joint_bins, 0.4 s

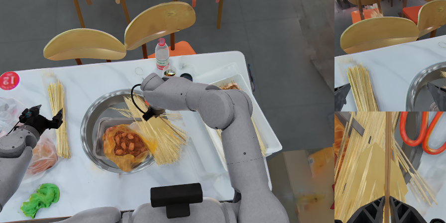R joints 11 -96 -54 -66 148 48 -11, 443 30 102, 0 1 -100, 64 -77 -1, 4. L joints 76 11 -44 -100 -88 1 -10, 457 430 233, 79 -20 -58, -26 -97 -2, 83. Camera 9 17 1285, 35 -2 -94, -10 -100 -1

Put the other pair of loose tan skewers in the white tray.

145 150 124 87 124 113 125 0 128 128 128 128 128 128 128 255
